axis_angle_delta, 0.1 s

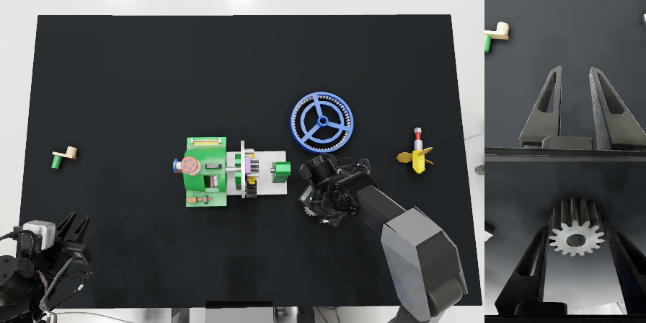R 316 -177 22, -12 8 -99, -61 -79 1, 47. L 297 340 191, 78 -12 -61, -15 -99 0, 21. Camera 325 3 853, 14 0 -99, 0 -100 0

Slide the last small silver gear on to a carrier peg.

right position: 0.1 0.0 0.0; rotation: 1.00 -0.06 -0.05 0.1; gripper: 0.1
left position: 0.0 0.0 0.0; rotation: -0.86 -0.08 -0.50 0.1
